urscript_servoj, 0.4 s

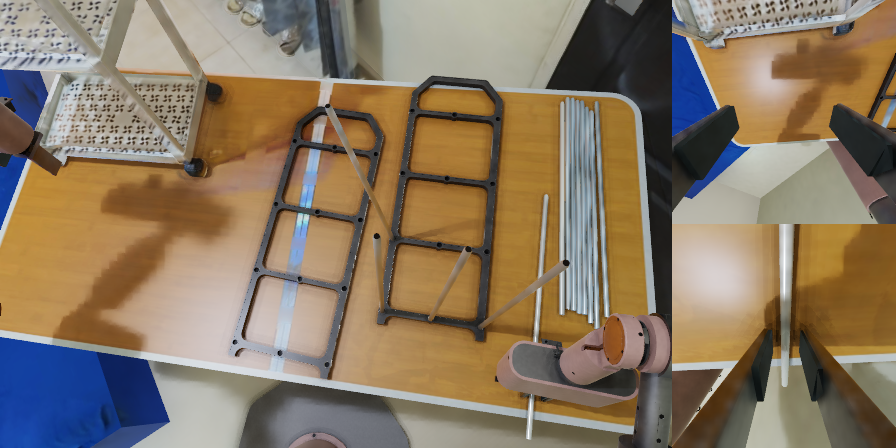R joints 105 -77 -92 -98 14 120 4, 293 -371 19, -15 -1 -99, 0 -100 1, 22. L joints -120 -86 103 -112 -16 139 -21, 450 407 233, 0 0 -100, -1 -100 0, 78. Camera 241 -158 797, 31 17 -93, 20 -97 -10
servoj([1.8283, -1.3396, -1.6084, -1.7021, 0.2519, 2.0969, 0.0708]) # right
rq_move(182) # right
servoj([-2.0900, -1.5019, 1.7976, -1.9569, -0.2709, 2.4319, -0.3637]) # left
rq_move(0) # left

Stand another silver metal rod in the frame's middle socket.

servoj([1.8239, -1.3408, -1.6103, -1.6906, 0.2497, 2.0812, 0.0706]) # right
rq_move(185) # right
